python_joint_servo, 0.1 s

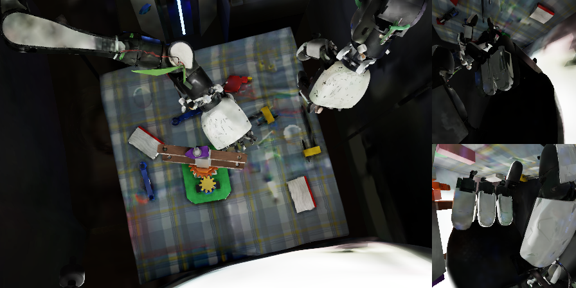R joints -23 -90 59 -93 -45 50, 419 60 35, -16 69 -70, -98 -22 0, 32, tips 39 103 72, 40 46 78, 22 77 8, 37 76 -6, 51 75 -20. L joints -26 -56 73 -3 80 42, 385 184 241, -52 -69 -50, 79 -17 -59, 20, tips 45 -92 67, 42 -45 68, 27 -70 9, 41 -69 -5, 55 -66 -17. Camera 666 -52 1104, -19 5 -98, 23 97 0
right.servo_j([-0.406, -1.571, 1.025, -1.631, -0.785, 0.875])
right.gripper.move(0.032)
right.move_thumb(0.039, 0.103, 0.072)
right.move_index(0.040, 0.046, 0.078)
right.move_middle(0.022, 0.077, 0.008)
right.move_ring(0.037, 0.076, -0.006)
right.move_little(0.051, 0.075, -0.020)
left.servo_j([-0.454, -0.970, 1.282, -0.049, 1.398, 0.742])
left.gripper.move(0.020)
left.move_thumb(0.045, -0.092, 0.067)
left.move_index(0.042, -0.045, 0.068)
left.move_middle(0.027, -0.070, 0.009)
left.move_ring(0.041, -0.069, -0.005)
left.move_little(0.055, -0.066, -0.017)

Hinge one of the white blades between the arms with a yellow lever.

right.servo_j([-0.430, -1.576, 1.036, -1.683, -0.763, 0.919])
right.gripper.move(0.029)
right.move_thumb(0.039, 0.104, 0.072)
left.gripper.move(0.027)
